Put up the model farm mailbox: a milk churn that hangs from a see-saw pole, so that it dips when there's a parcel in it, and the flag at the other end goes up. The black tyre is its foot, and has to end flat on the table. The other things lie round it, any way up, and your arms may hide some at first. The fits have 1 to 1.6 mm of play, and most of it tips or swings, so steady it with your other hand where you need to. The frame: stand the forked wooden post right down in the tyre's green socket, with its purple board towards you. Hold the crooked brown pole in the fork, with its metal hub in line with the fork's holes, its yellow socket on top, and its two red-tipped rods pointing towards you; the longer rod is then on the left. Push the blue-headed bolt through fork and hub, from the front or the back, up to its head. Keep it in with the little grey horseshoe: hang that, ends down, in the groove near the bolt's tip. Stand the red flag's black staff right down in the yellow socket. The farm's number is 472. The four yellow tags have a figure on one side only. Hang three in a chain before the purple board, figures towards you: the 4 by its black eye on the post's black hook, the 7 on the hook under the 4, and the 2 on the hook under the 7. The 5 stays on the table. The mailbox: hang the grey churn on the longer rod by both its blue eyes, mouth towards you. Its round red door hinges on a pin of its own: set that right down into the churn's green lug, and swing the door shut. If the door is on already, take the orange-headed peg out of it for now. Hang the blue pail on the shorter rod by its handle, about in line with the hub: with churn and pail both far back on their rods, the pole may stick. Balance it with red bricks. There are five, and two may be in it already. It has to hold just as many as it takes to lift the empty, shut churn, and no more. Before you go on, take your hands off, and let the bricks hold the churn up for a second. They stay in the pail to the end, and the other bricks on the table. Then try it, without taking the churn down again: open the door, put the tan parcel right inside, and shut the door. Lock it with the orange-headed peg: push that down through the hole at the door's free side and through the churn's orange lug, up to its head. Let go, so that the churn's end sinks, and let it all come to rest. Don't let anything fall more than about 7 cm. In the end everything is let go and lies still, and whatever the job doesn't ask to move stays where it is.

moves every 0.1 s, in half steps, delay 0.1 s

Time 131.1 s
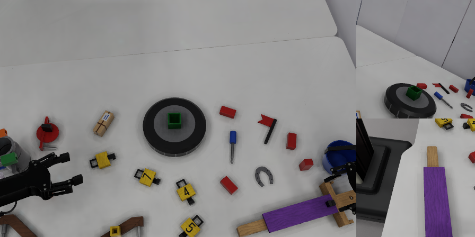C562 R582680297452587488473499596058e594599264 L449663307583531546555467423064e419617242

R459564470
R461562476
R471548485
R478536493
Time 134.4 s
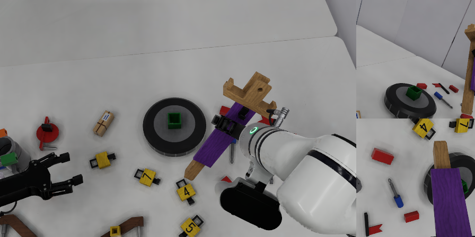C562 R523647324486579559410465527042e571614262 L449663307583531546555467423064e419617242

R408442578548474464490
R410458574544476460490e436380631
R418464578544478456490
R439486553532486466490
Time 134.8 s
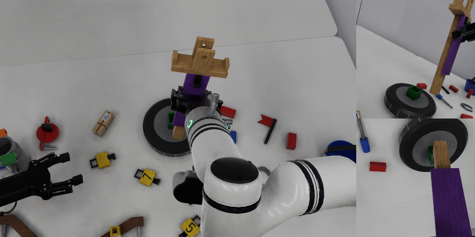C562 R506640338493561579401486502042e562598283 L449663307583531546555467423064e419617242

R456504530521492479490e431464521
R479510511511496489490e463480510
R492498504
R498496502
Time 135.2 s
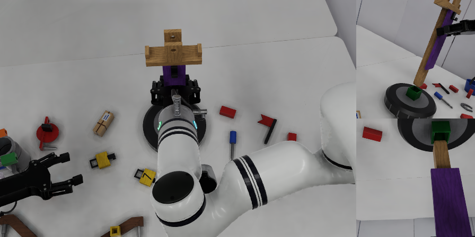C562 R499640344497551586400500496042e551590289 L449663307583531546555467423064e419617242

hold
hold
R500510498500500502490
R500522496
R500538498e496494504
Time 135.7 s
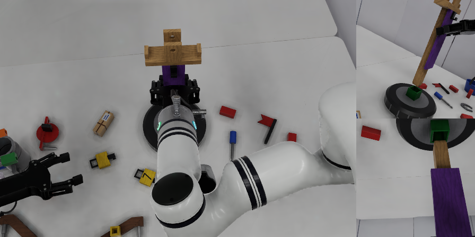C562 R498642344496550586400500496042e550590288 L449663307583531546555467423064e419617242

R498546500e490492504
R498546500
R500550500
R500550500
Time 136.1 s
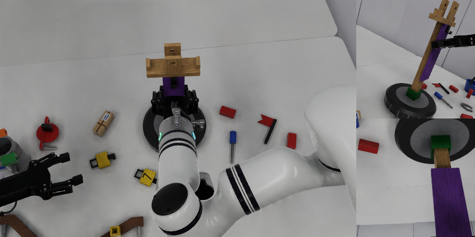C562 R498650344496550586400499496042e548591288 L449663307583531546555467423064e419617242

R500546500e484498499
R498526500e488494501
R498506500
hold
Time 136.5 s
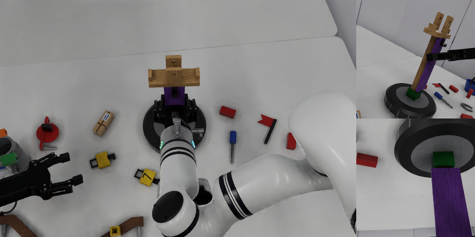C562 R498658344496550586400499496042e546592287 L449663307583531546555467423064e419617242

hold
hold
R500500500498500502514
R500500500498500502509
R502500500500500500505
